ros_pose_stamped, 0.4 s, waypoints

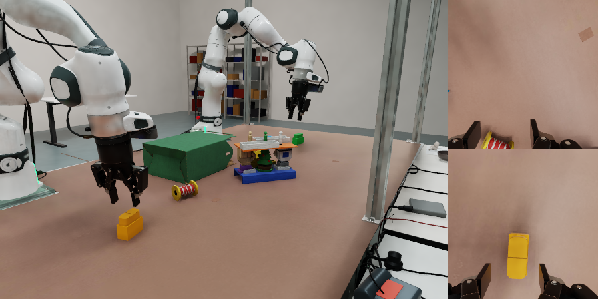R 508 -467 93, -5 15 -99, 96 29 0, 59. L 526 494 184, -6 -16 -99, 90 -43 1, 60. Camera 1120 -907 397, -57 79 -24, 81 58 0
right_pose: {position: {x: 0.5083, y: -0.4673, z: 0.0933}, orientation: {x: -0.593, y: -0.801, z: -0.045, w: 0.063}}
right_gripper: {position: 0.0591}
left_pose: {position: {x: 0.5262, y: 0.4940, z: 0.1841}, orientation: {x: 0.842, y: 0.533, z: -0.067, w: 0.051}}
left_gripper: {position: 0.0599}

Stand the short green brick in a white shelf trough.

right_pose: {position: {x: 0.5084, y: -0.4672, z: 0.0934}, orientation: {x: -0.594, y: -0.801, z: -0.045, w: 0.063}}
right_gripper: {position: 0.0597}
left_pose: {position: {x: 0.4741, y: 0.6622, z: 0.1554}, orientation: {x: 0.795, y: 0.592, z: -0.100, w: 0.086}}
left_gripper: {position: 0.0598}
